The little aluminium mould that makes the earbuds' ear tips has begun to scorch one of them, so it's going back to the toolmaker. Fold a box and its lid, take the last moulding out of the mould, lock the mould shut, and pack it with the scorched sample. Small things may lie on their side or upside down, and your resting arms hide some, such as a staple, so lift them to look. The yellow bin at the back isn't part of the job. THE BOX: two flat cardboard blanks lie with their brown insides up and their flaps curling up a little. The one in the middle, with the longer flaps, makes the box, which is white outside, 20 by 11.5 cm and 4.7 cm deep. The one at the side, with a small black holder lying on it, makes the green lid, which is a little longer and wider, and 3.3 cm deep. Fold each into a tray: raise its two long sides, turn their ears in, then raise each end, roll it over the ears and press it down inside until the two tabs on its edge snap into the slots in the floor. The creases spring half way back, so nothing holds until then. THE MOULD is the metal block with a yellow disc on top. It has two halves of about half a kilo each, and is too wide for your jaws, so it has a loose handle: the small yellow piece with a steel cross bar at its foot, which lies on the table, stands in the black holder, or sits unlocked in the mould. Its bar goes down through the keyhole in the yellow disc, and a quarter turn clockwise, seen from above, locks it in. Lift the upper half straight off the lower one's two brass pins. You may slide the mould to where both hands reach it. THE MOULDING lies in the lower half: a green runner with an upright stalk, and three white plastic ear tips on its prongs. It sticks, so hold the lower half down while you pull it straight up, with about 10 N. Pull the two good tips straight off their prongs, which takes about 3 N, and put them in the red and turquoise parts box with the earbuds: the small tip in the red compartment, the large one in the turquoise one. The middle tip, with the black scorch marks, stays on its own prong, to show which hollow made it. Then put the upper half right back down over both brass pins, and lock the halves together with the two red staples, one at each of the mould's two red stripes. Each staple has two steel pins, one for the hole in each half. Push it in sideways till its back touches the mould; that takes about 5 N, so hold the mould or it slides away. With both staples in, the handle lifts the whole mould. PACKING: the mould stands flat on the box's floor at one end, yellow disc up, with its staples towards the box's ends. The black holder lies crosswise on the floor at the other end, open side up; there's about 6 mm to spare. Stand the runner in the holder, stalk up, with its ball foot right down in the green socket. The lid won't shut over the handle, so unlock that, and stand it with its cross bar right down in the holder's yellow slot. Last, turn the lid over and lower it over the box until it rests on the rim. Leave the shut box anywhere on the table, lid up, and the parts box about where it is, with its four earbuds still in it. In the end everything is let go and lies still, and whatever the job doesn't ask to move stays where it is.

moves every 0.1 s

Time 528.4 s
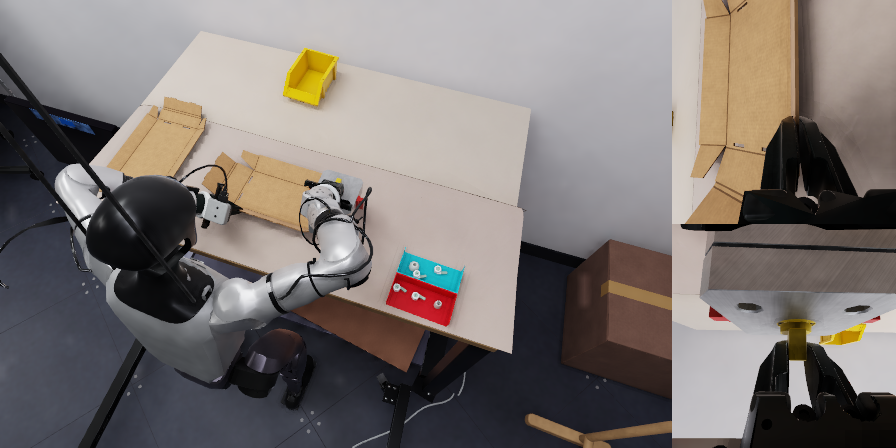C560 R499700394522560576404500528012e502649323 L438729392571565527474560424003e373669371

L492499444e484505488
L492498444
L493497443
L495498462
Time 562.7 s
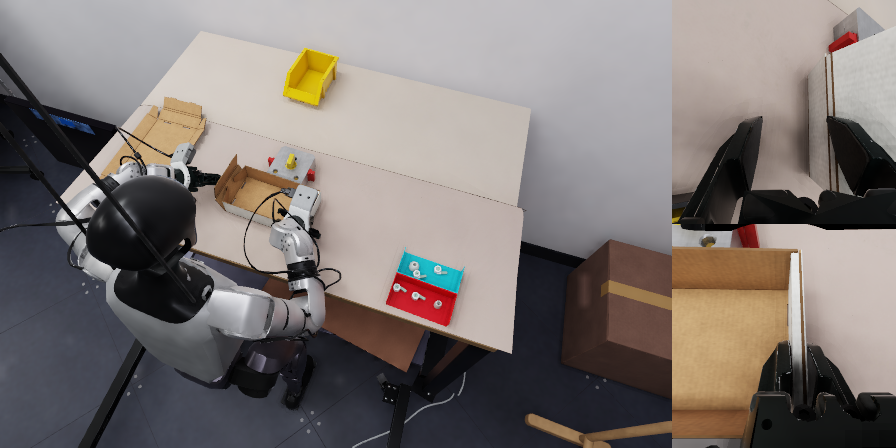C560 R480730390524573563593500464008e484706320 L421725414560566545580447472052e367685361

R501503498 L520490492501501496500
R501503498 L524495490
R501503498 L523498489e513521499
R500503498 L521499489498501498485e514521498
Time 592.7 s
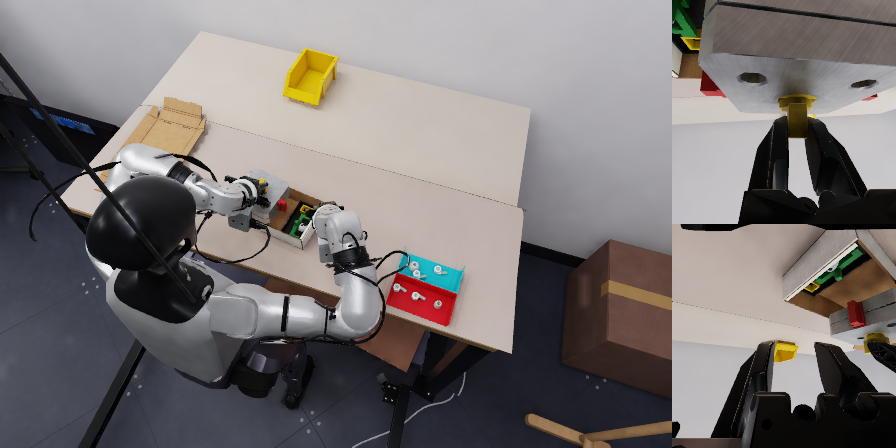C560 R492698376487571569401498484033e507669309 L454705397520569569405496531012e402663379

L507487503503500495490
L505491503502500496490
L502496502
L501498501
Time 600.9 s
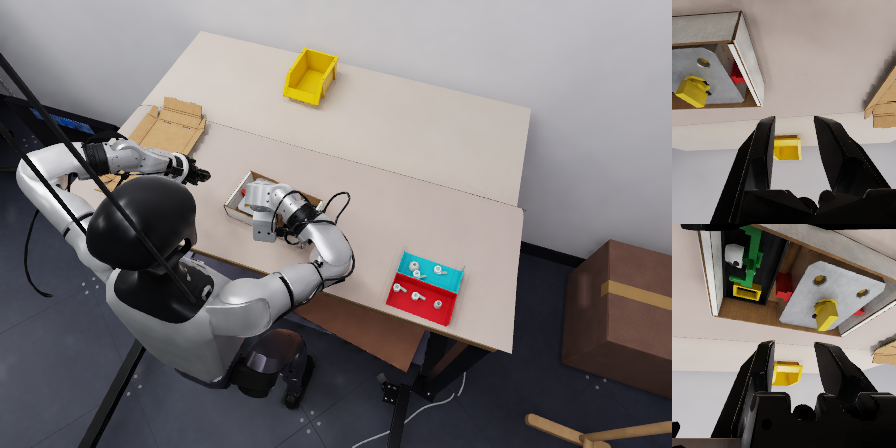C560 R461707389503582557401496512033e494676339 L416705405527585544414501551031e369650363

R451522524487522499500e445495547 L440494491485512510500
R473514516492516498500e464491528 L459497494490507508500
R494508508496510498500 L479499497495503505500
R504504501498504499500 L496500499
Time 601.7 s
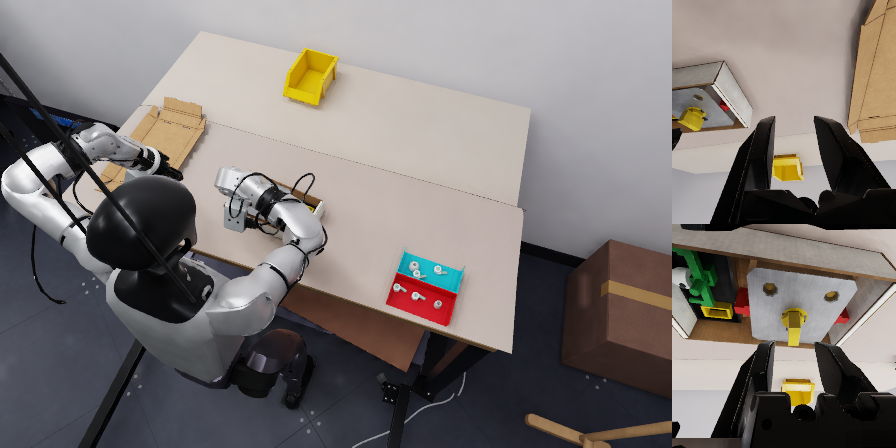C560 R452712394514587548404499529033e482675349 L404704402524591533418501557031e365650358

R498498501
hold
hold
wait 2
R502510508500496500500
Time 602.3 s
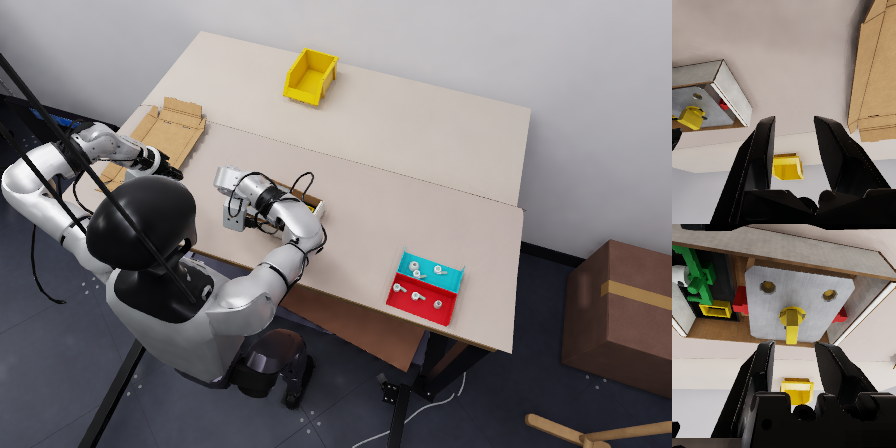C560 R451712395513587548404499528033e481675349 L404704403524591533418501557031e365650358

R504520515500493500500
R506524518500494500500
R507524515501497499500
R505515509501499499483
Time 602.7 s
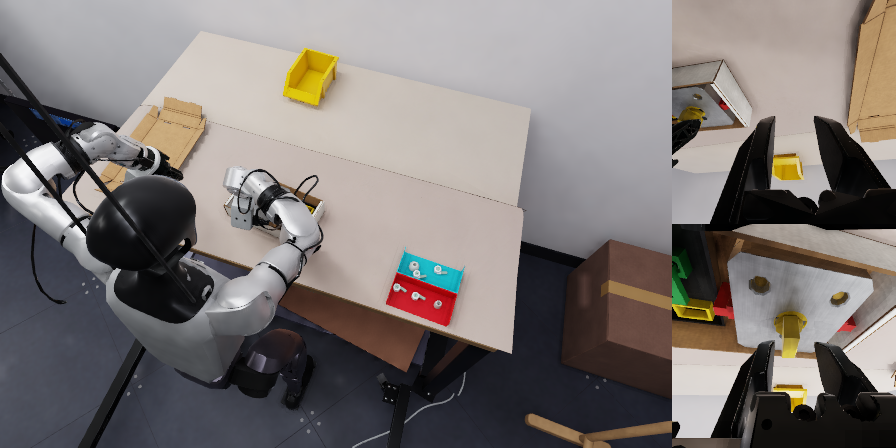C560 R452719400509587549403498523029e480676350 L404704403524591533418501557031e365650358

R504509504500500499483
R502504500499500499490
R501503499
hold
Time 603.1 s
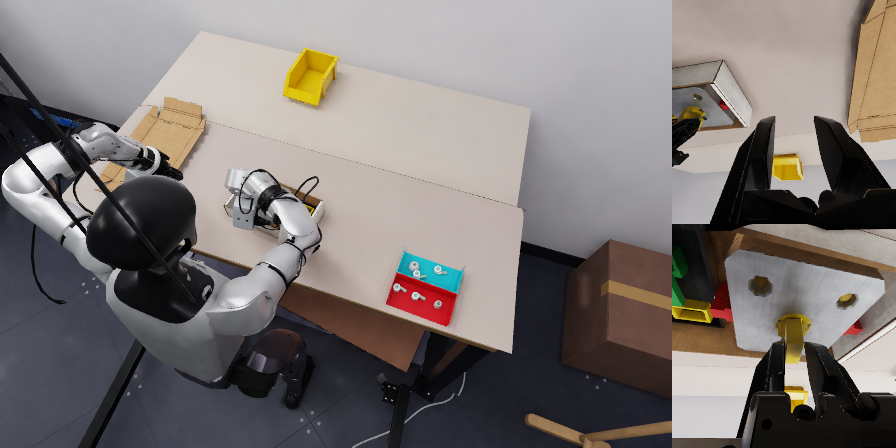C560 R452720400510587549403498523016e479676350 L404704403524591533418501557031e365650358

hold
hold
R501501500500500500484
R501501500500500500484
R501501499500500500489
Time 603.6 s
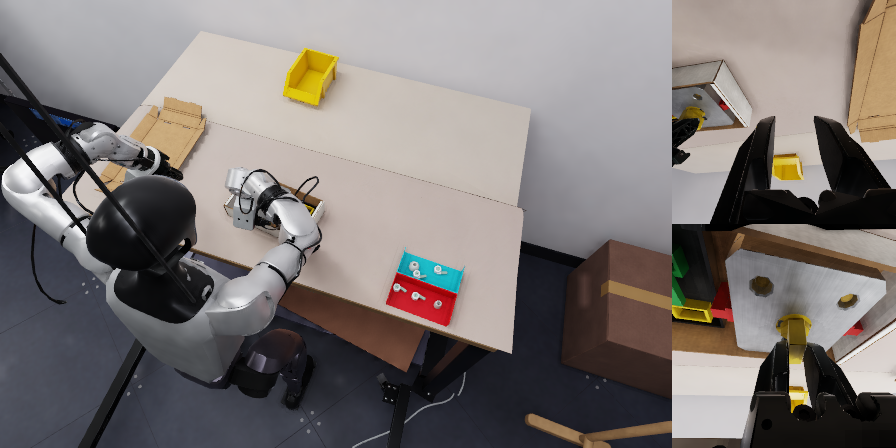C560 R453720400510587549403499522012e479676350 L404704403524591533418501557031e365650358

R501501500500500500489
R501501500500500500489
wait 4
R500501499500487500490
R500501499500474500490
R499501499500465500490
R499501499499462499490
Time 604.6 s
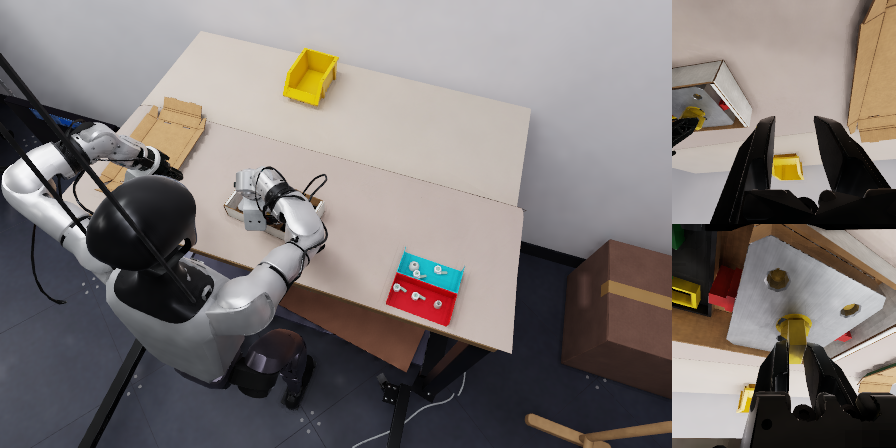C560 R452720401494586550400497493012e482673349 L404704403524591533418501557031e365650358

R499501499499462498490
R500501498499462498490
R501501498500462498490
R501502498500462498490
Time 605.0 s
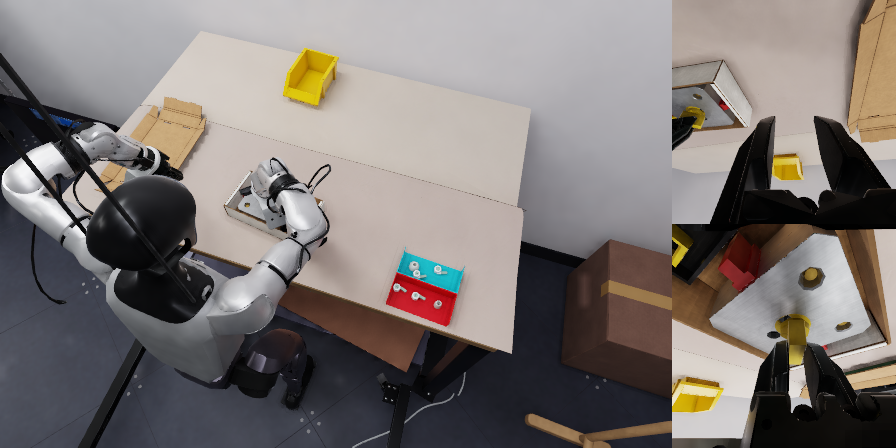C560 R451720401475586544411497454012e483668349 L404704403524591533418501557031e365650358

R501502498500462498490
R501502499500462498490
R501502499500462498490
R501502499500461498490
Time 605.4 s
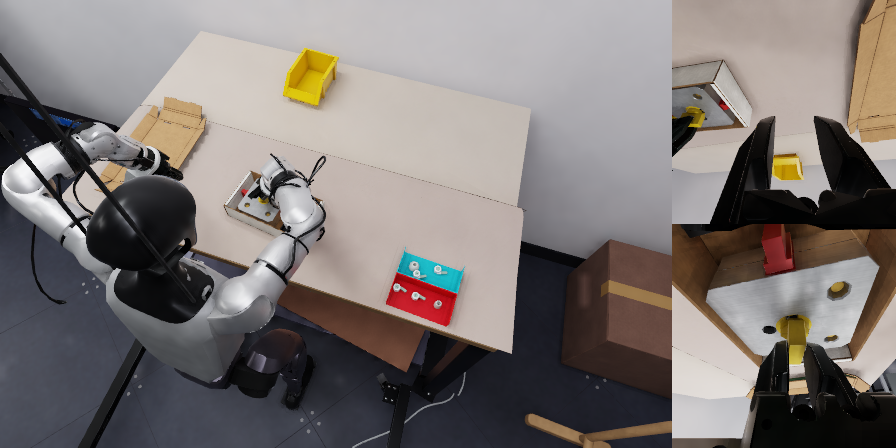C560 R451720400458586529439497420012e482664350 L404704403524591533418501557031e365650358

R501502499500474498490
R502502499500487499490
R502501499500497499490
R502501500
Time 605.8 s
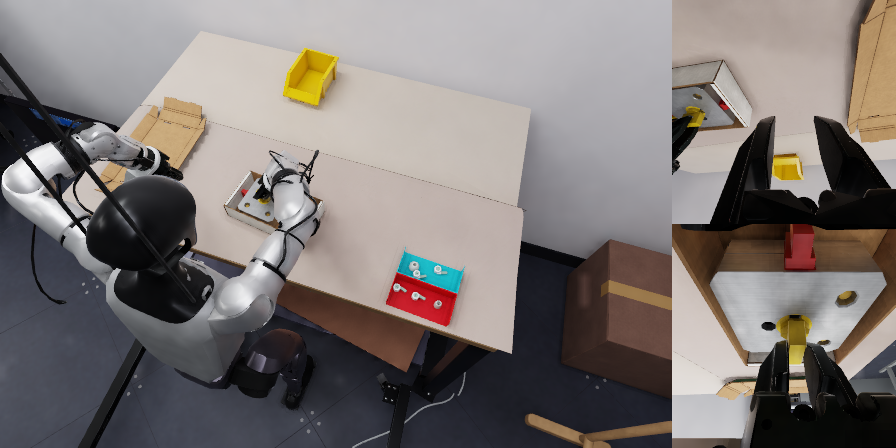C560 R451720400453586519459497409012e480662351 L404704403524591533418501557031e365650358

R502501500
R502501500
R502501500
R502501500
R501501500500502499490
R501500500500504499490
R500497500499504499490
R501494500500503498490
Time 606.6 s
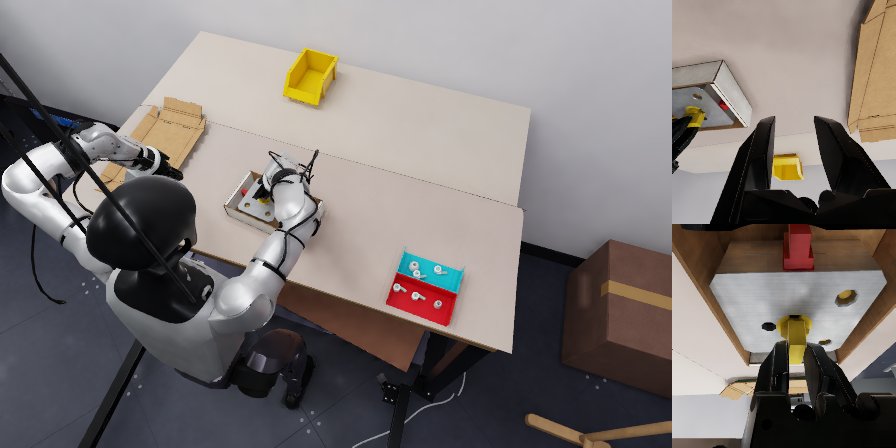C560 R451720400454586520456497410012e480662351 L404704403524591533418501557031e365650358

R501491500e495486501
R500489501e494484501
R500488502
R499488503
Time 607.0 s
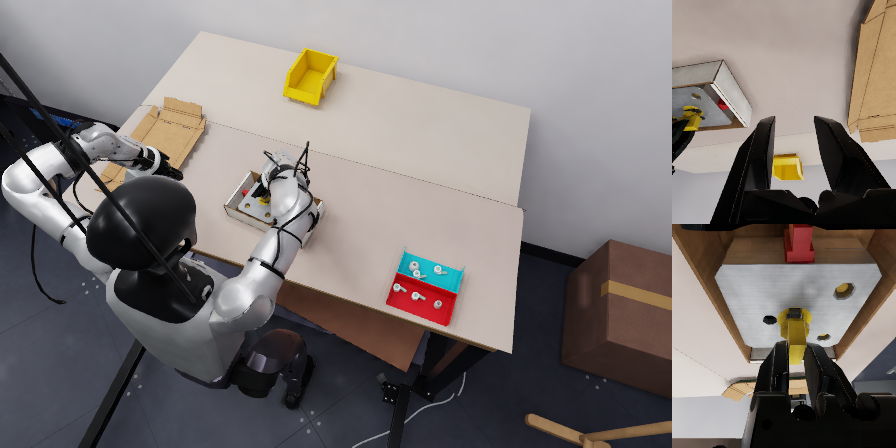C560 R451718400455587520455497411012e479658351 L404704403524591533418501557031e365650358

R500492502
R501494502
R501494503
R501494503
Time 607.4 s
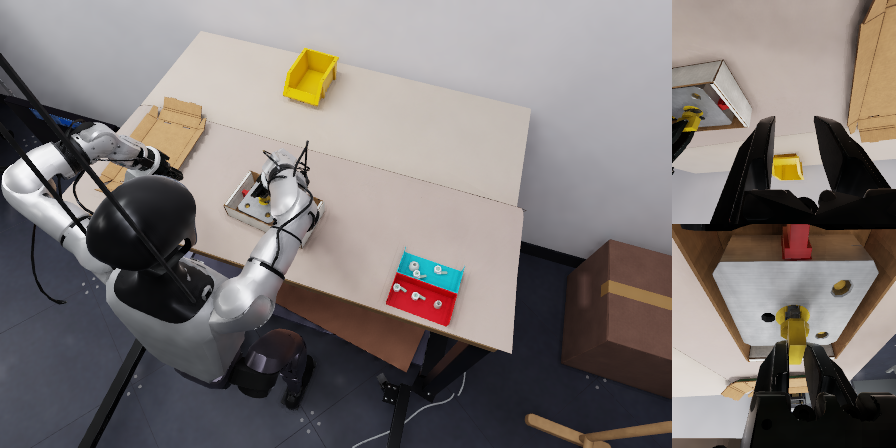C560 R451717400455587520455497411012e479658351 L404704403524591533418501557031e365650358

R501495503
R501496502
R501498502
R501498501
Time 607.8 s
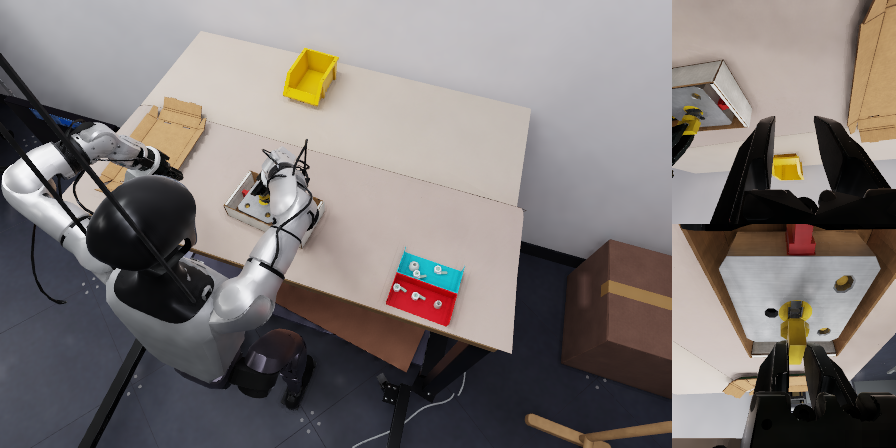C560 R451716400455587520455498411012e479657351 L404704403524591533418501557031e365650358

hold
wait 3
R507493499
R514486497500499500490
R528488493
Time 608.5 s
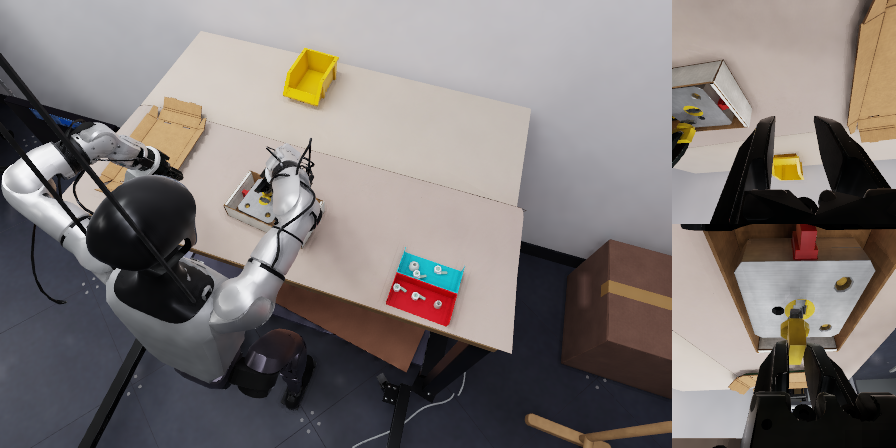C560 R455713400455587521454498411012e481655349 L404704403524591533418501557031e365650358

R537496490500497500490
R544501489501496499490
R544504487500496499490e515498489
R528505491500496499490e506497494
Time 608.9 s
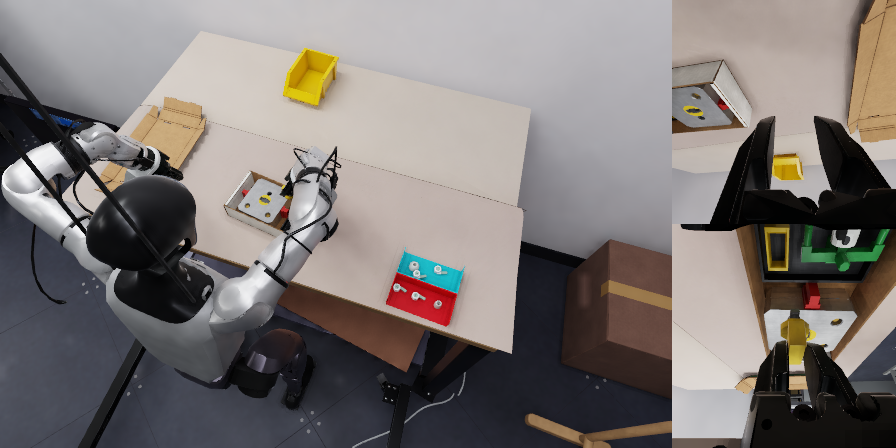C560 R469712397455587521458499409012e487654345 L404704403524591533418501557031e365650358

R513503496
R504501501
hold
hold
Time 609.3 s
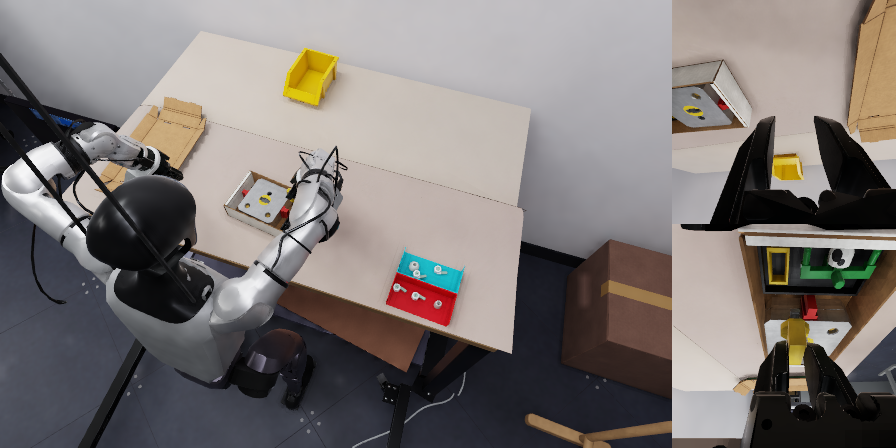C560 R471712396454587520459499409012e487653345 L404704403524591533418501557031e365650358

hold
hold
hold
hold
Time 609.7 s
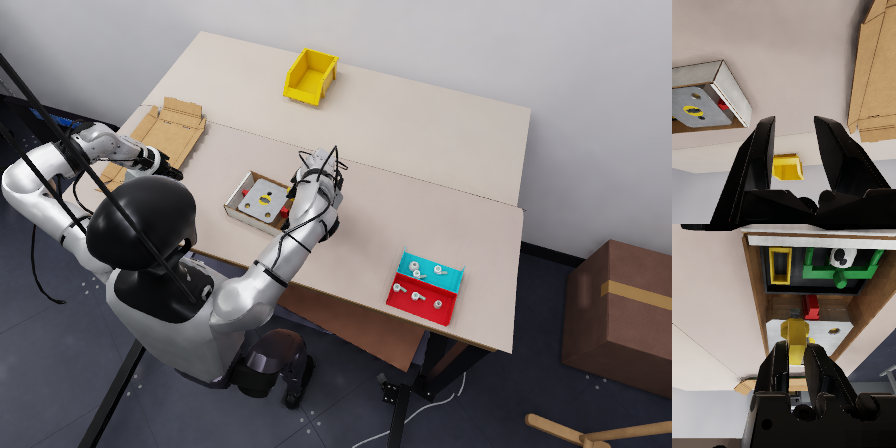C560 R471712396455587520459500409012e487654345 L404704403524591533418501557031e365650358

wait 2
R510502501499500500490
R519503503498500500490
R517503503
R512509502
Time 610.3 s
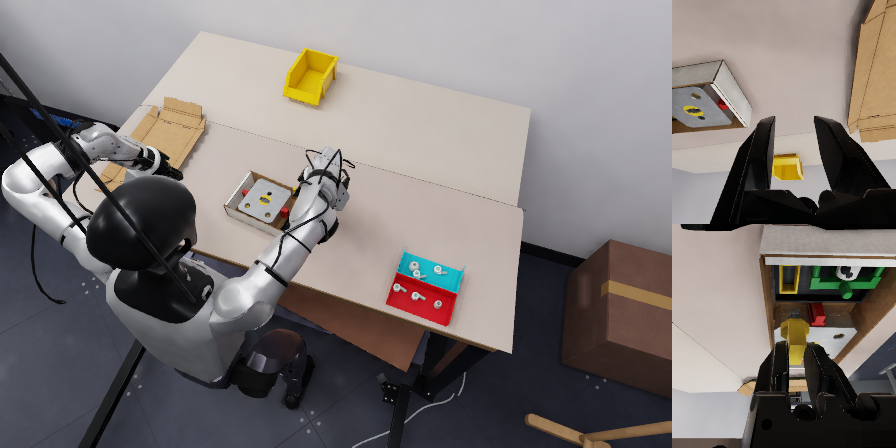C560 R475713398454586520458498409012e487656346 L404704403524591533418501557031e365650358

R507513500
R505517499e495508505
R505512499e495504504
R503510499
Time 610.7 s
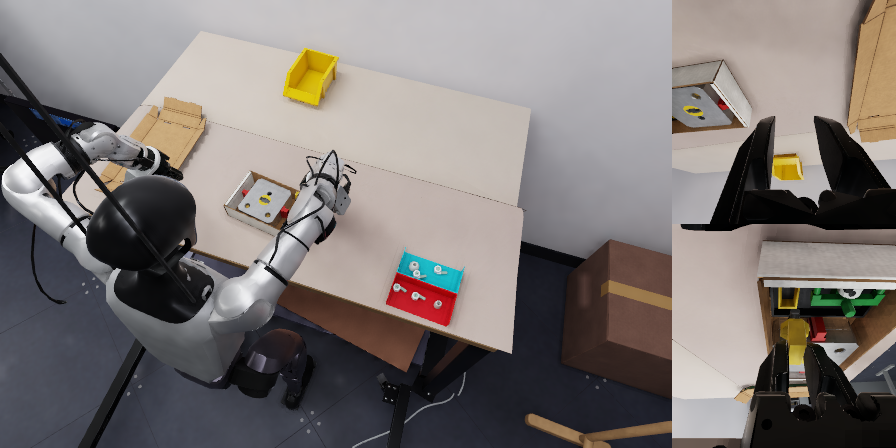C560 R475718397454587518460497409012e486659347 L404704403524591533418501557031e365650358

R505507501
R502508500
R503510499
R502510499
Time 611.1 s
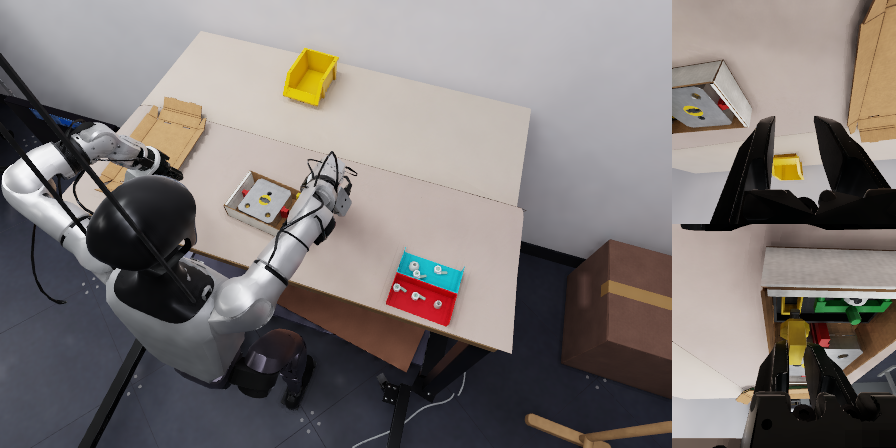C560 R476720397454587519459498409012e485660348 L404704403524591533418501557031e365650358

R502509500
R502506499
R502504499
R503502499
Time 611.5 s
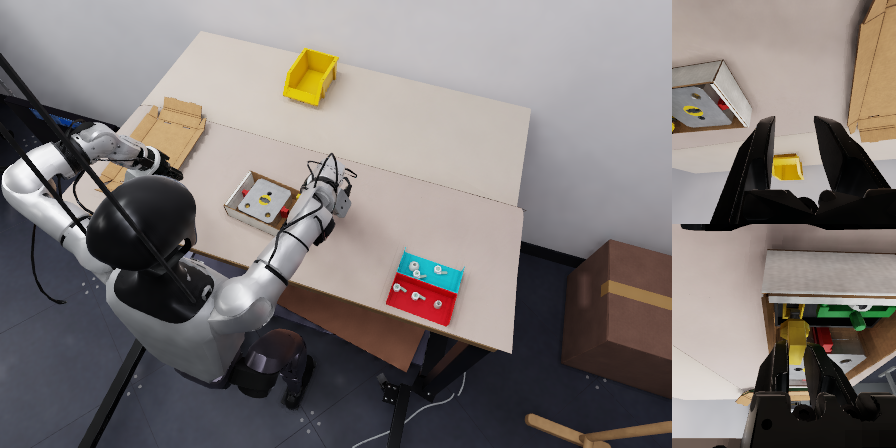C560 R476721398454587519459499409012e485662348 L404704403524591533418501557031e365650358

R502502498
R502502498
R502503498
R502503498
R501502498
hold
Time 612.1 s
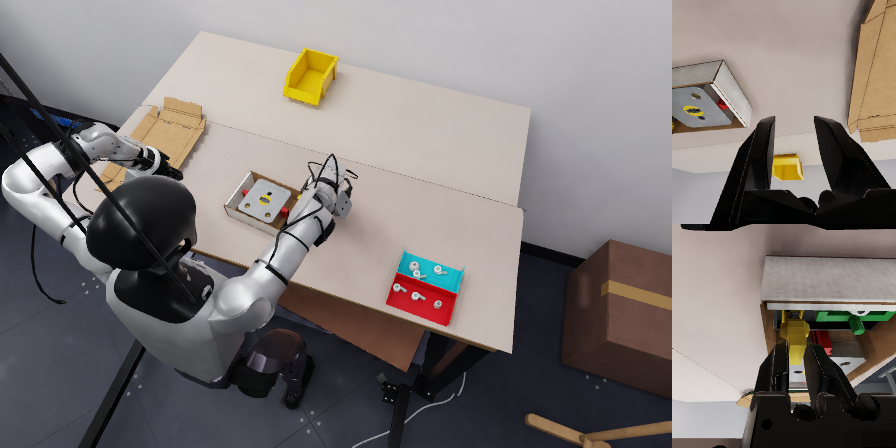C560 R476722397454587519459498409012e485662348 L404704403524591533418501557031e365650358

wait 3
R500502500
R500504500
R500506500
R500506501
R500506502
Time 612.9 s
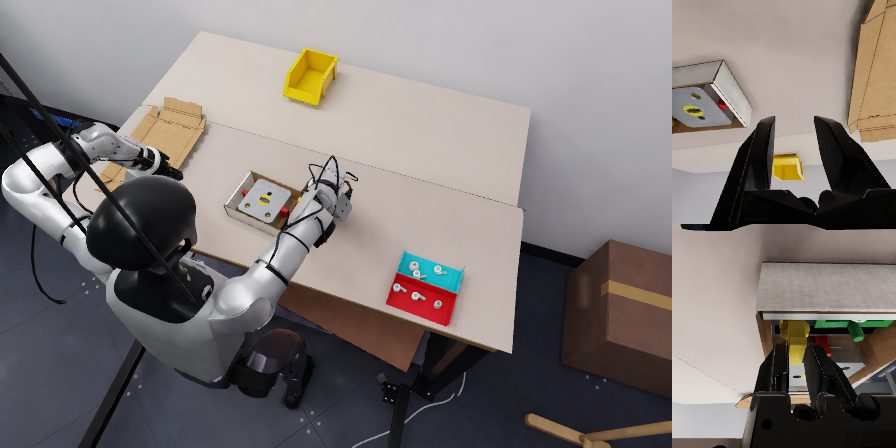C560 R477724397454587518459497409012e485663348 L404704403524591533418501557031e365650358

R500506502
R500507501
R498508501
R499505501
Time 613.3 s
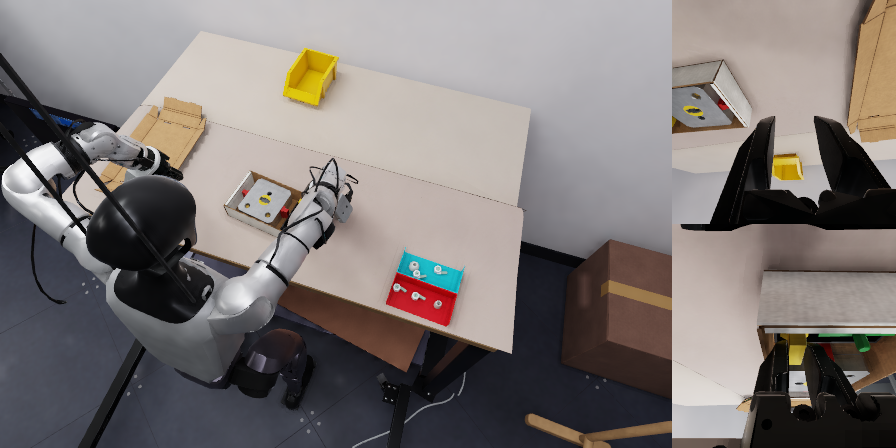C560 R477726397455587519458498409012e485665348 L404704403524591533418501557031e365650358

R499502501
hold
hold
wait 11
R499499501499500500514 L498503501496487493500
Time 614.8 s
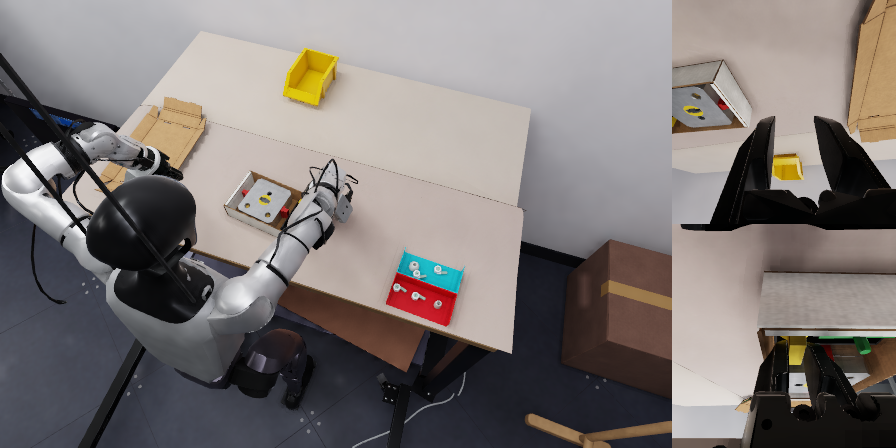C560 R477726397455587519459498409012e485666348 L403704403524591533417501556031e365651358

L496506502492474487500
R500498500 L494507502489464481500
R506498501501503499494 L494507502489462480500
R505499501501502499495 L494507502489461480500
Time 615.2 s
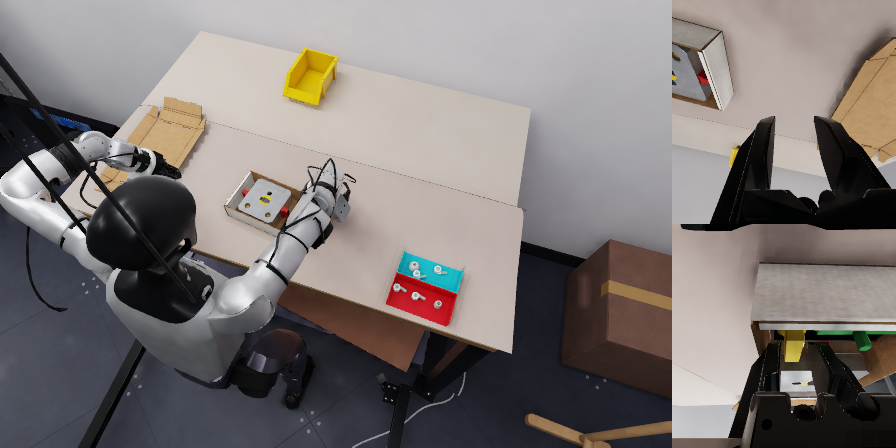C560 R476726397454587518460498409020e484666349 L401706404528590534404522519031e362653355

R504498500 L495508502488461480500
R505487498 L496508502488461479500
R508475496 L496507502488461479500
R507468493499502499509 L495507502488461480500
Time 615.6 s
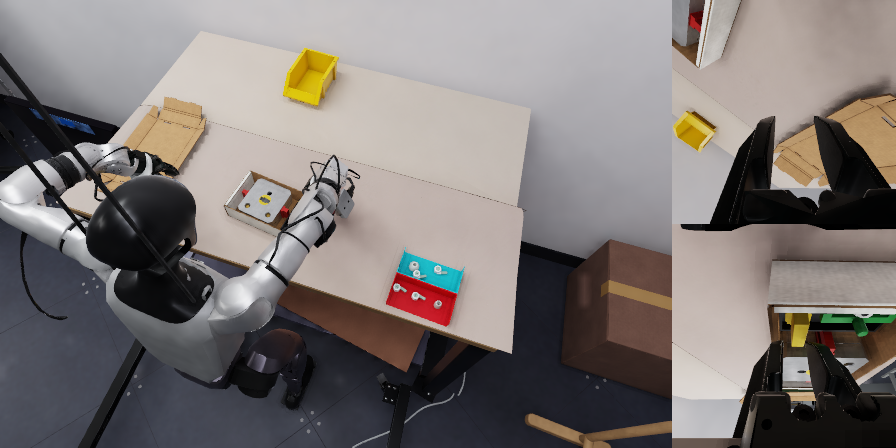C560 R478720398455587521458500409020e486661347 L399709405533587536414544472031e360655352

R505468490497503500509 L495507502488461480500
R498478489496507500527 L495508503488461480500
R493487490496511500522 L494508503488460480500
R486494490496513500533 L494509505491460480500
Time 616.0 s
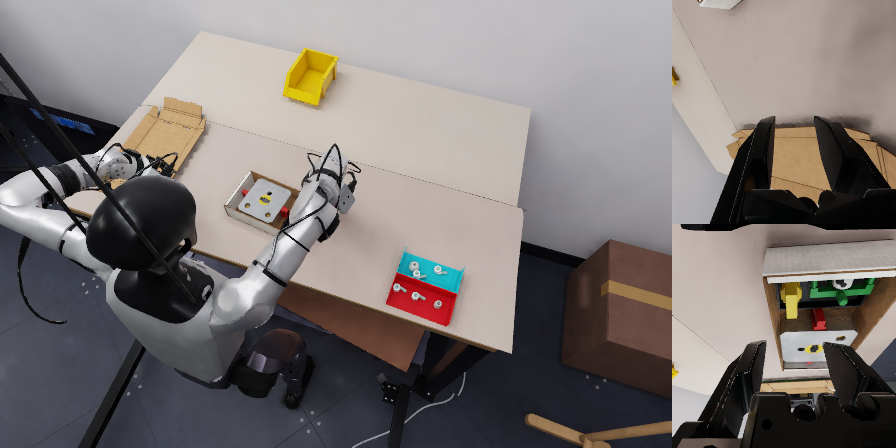C560 R478711396458588524449499414052e487651344 L397711406535584541448554433031e360655351

R483496489496514500522 L494509507493460481500
R477499487495525500512 L494510510499459484500
R471500486494535500500 L494511512503458487500
R464503481492542501500 L493512513505457489500
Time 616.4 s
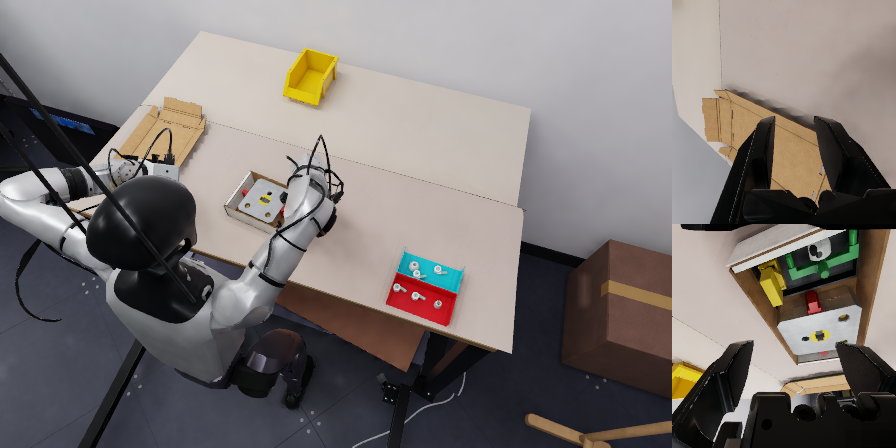C560 R472709394470589535424499435069e486644342 L396714411527577557496561421031e361655355

R461506478491544501500e497495499 L491513514506456490500
R457507476491543501500e496501503 L490511515506456489500
R455506477492543501500 L491509516507456489500e517513525
R457508477492543501500 L491507518509455488500e517519523
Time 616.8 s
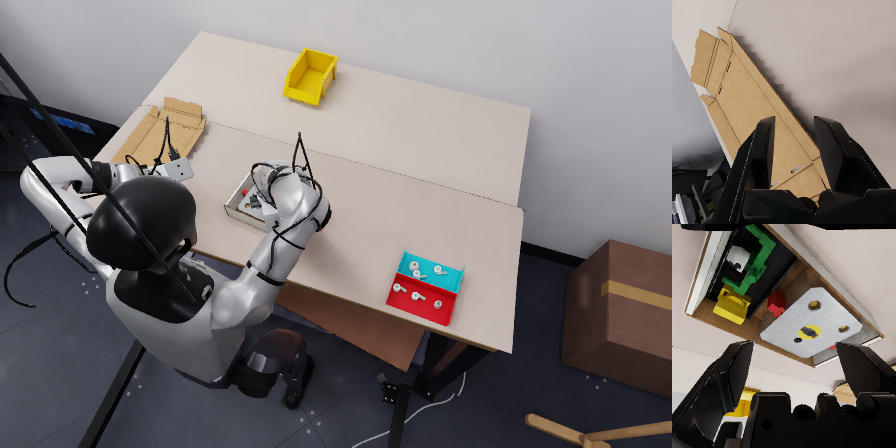C560 R462710389489591540403499477069e484643342 L393719415506572569534564431031e368656364

R459509479493545502500 L495504521510456488500
R461516480494545501500 L498498525512456487500
R461524480495545501500 L493502522511455488500
R474519486496531501500e480522517 L492500514507469491500
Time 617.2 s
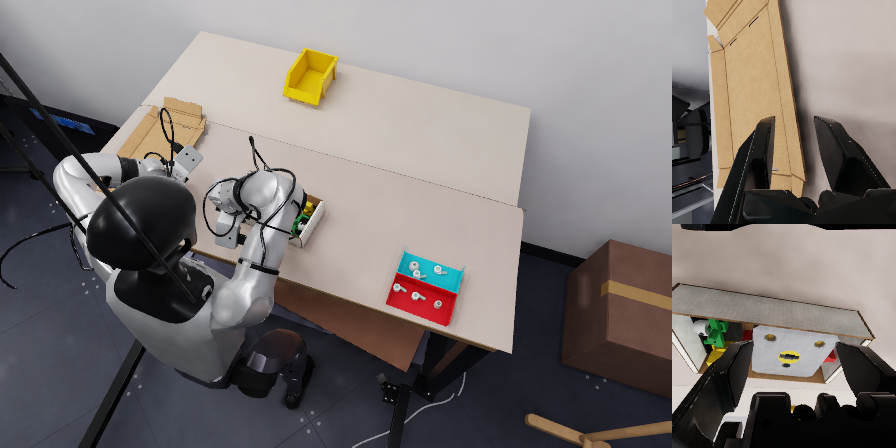C560 R447717381512593534405500532069e473646349 L392724421475566571571562468031e376664372

R489509492498516501500e495515508 L494497508505484495500
R497499498500505502500 L495494504503495498500
R497498500 L498496503
R496500498 L499497502
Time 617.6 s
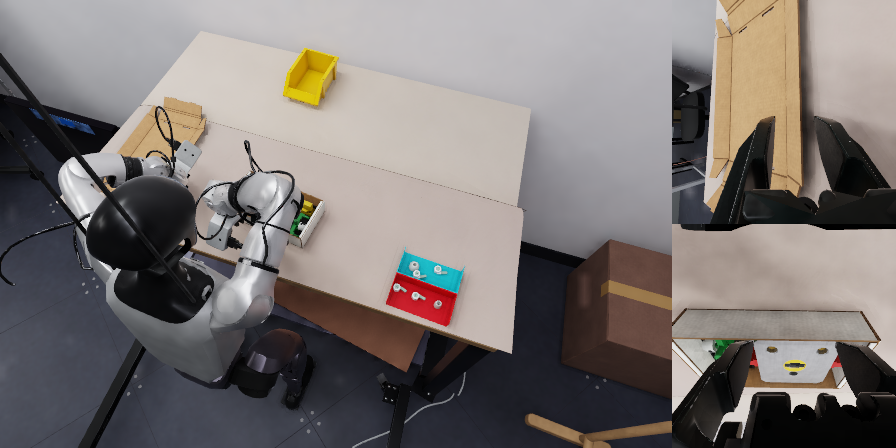C560 R446718381515594532409500542069e472649351 L391723423471564571575561476031e377665373

R496501497 L498497502
R497501498 L499497501
R498501498 L500498501
hold
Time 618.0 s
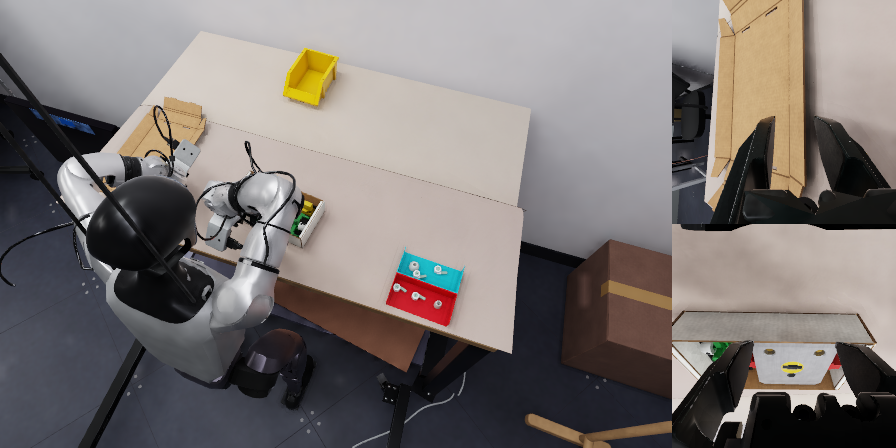C560 R445718380514594532409500542069e472649351 L391723423470564571576561477031e377665373

hold
hold
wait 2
R499513502
R499526504 L500499499
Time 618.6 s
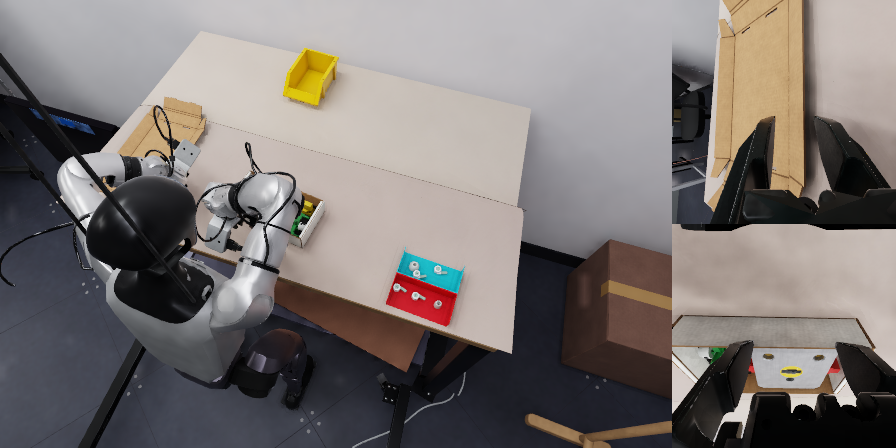C560 R444721379513594531409499541069e472651352 L391722423471564571576561477031e377665373

R502529509
R508521517 L499500499
R511511523504500498500 L498500499
R513505526505499497500 L498500499e495507498
